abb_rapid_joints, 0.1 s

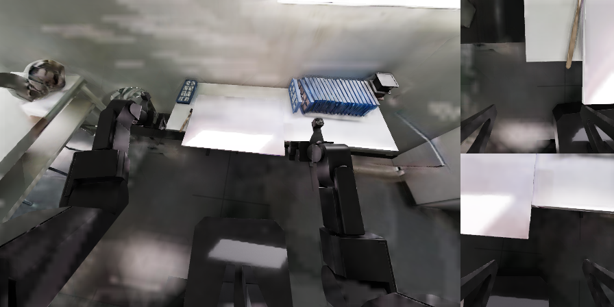R joints 1 6 0 -107 -5 -2 72, 506 -228 138, 55 -1 -83, 0 -100 1, 99. L joints 28 -25 3 60 21 -22 -72, 633 407 115, 34 -4 -94, -12 -99 0, 99. Torso joints 31. Base. Camera 218 26 634, 47 5 -88, 4 -100 -3
T_ROB_R: MoveAbsJ [0.9,6.0,0.5,-106.7,-5.2,-1.9,72.0], vmax, fine, tool0;
T_ROB_R: g_MoveTo 99.2;
T_ROB_L: MoveAbsJ [28.3,-25.2,3.3,59.8,21.2,-21.9,-71.7], vmax, fine, tool0;
T_ROB_L: g_MoveTo 98.9;
Set_torso [30.5];
Set_base [0.0,0.0,0.0];

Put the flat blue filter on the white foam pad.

Set_base [9.8,-1.3,0.0];
